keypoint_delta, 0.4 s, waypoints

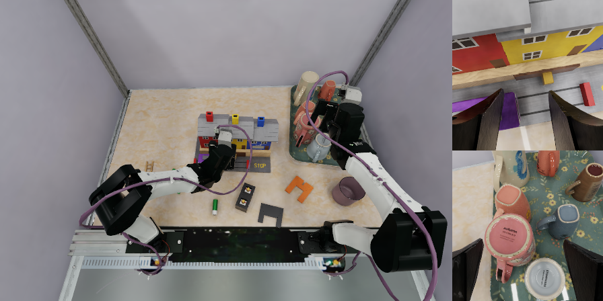R 342 649 509, 19 33 92, 97 8 -23, 89. L -29 783 431, 22 49 84, 97 -3 -23, 48. Camera 863, -3 87 50, 100 3 0

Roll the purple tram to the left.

R500500500 L541500500503507496495508498
